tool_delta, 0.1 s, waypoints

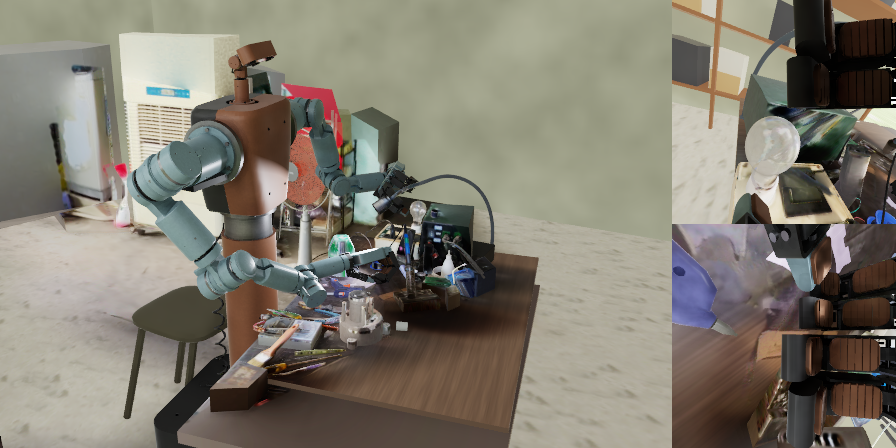R 128 834 1768, 24 96 -16, -96 22 -15, 0, tips -68 -88 89, -68 -96 101, -41 -91 85, -14 -82 62, 5 -92 53. L 233 698 2079, 76 60 -25, 1 -40 -92, 147, tips -81 47 121, -118 210 87, -92 222 82, -12 82 61, 8 92 53. Camera 842, 0 34 94, 100 0 0

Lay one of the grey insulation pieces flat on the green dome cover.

R500499493500498500500i500500500r500500500l500500500 L502499499500500500500
